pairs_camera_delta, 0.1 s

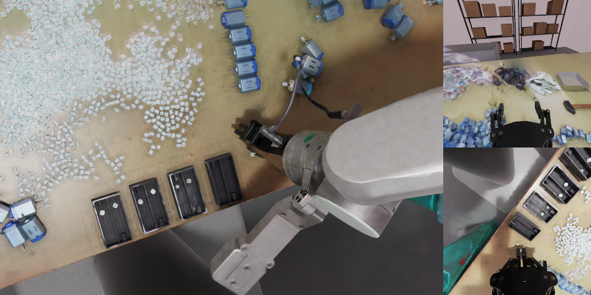R 45 0 714, -29 -8 95, -78 -56 -29, 3. L -319 -203 345, -22 -97 12, 94 -18 30, 70. Camera 694, 30 8 -95

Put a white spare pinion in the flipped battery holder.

R: position x=-15 y=+11 z=-4 rotation rx=-1.3 ry=-0.8 rz=+3.8 grip=-3
